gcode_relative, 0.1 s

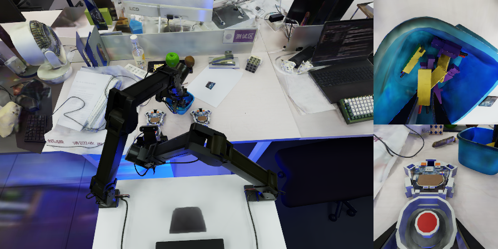R 279 143 16, 92 -2 -40, -1 -100 1, 62. L 428 8 53, 21 -14 -97, 94 -23 24, 13. Camera -171 -9 830, 52 0 -85, -4 -100 -2

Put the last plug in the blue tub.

T1 G91 G1 X0.0 Y0.0 Z0.0 A0.0 B0.0 C0.0 S21.3
T2 G91 G1 X0.2 Y-0.1 Z0.4 A0.1 B-0.2 C0.2 S0.0
